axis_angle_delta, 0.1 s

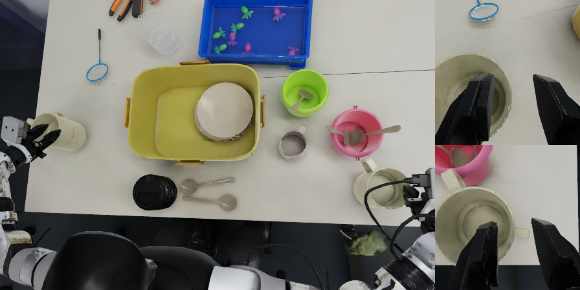R 171 -479 169, 54 2 -84, 4 -100 0, 33. L 314 373 165, 70 -28 -66, -35 -94 3, 33. Camera 149 -200 874, 16 18 -97, 1 -98 -18

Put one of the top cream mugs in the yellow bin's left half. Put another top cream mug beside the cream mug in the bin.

right position: 0.0 0.0 0.0; rotation: 0.67 -0.74 -0.06 0.1; gripper: 3.4
left position: -0.3 0.7 -0.1; rotation: 0.69 0.35 0.64 1.4; gripper: 3.2
